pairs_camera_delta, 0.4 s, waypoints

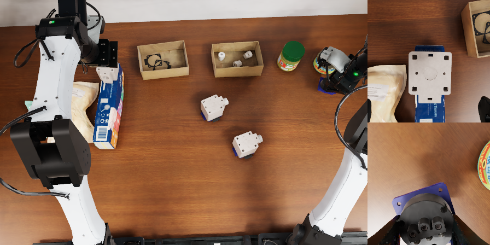R 451 -118 941, -18 24 96, 64 -71 29, 42. L -235 -174 846, 2 2 100, 100 2 -2, 89. Camera 900, -1 -36 -93

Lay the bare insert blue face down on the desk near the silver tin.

R: position x=+1 y=+10 z=+22 rotation rx=+0.1 ry=-0.6 rz=-0.5 grip=-12 | L: grip=+1
